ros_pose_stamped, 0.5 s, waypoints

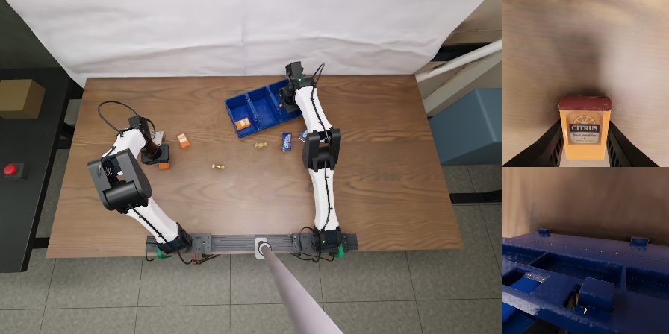R 587 -151 40, 33 11 -94, -87 -34 -35, 19. L 334 372 16, 1 0 -100, 11 -99 0, 37. Camera 24 -4 913, 29 1 -96, -1 -100 -1
right_pose: {position: {x: 0.5866, y: -0.1511, z: 0.0404}, orientation: {x: -0.812, y: 0.556, z: -0.107, w: 0.143}}
right_gripper: {position: 0.0191}
left_pose: {position: {x: 0.3344, y: 0.3716, z: 0.0163}, orientation: {x: -0.999, y: -0.054, z: -0.003, w: 0.001}}
left_gripper: {position: 0.0374}

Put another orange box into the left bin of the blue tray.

right_pose: {position: {x: 0.5846, y: -0.1491, z: 0.0324}, orientation: {x: -0.813, y: 0.555, z: -0.106, w: 0.138}}
right_gripper: {position: 0.0000}
left_pose: {position: {x: 0.3337, y: 0.3720, z: 0.0158}, orientation: {x: -0.998, y: -0.060, z: -0.002, w: 0.002}}
left_gripper: {position: 0.0000}
